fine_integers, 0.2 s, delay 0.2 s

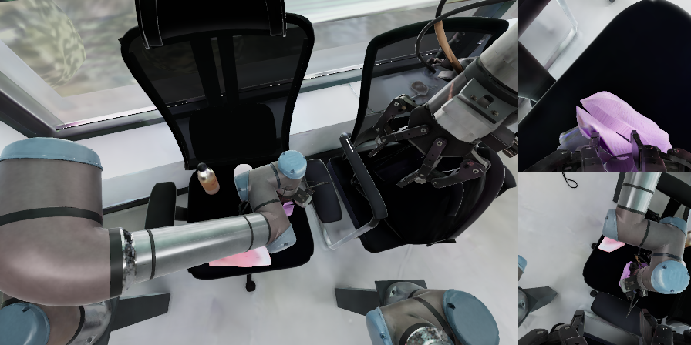R 258 -259 643, -2 17 -98, 83 56 8, 61. L 358 -126 177, 0 0 -100, -77 64 0, 36. Camera 88 -30 950, 47 -2 -88, -3 -100 0
25772,-25944,64290,-14188,-26826,-2216,6113,35752,-12614,17651,-13271,28469,53,3564

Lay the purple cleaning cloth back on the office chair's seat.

25763,-25943,64281,-14188,-26828,-2202,6105,35320,-12565,17198,-11490,29230,57,27
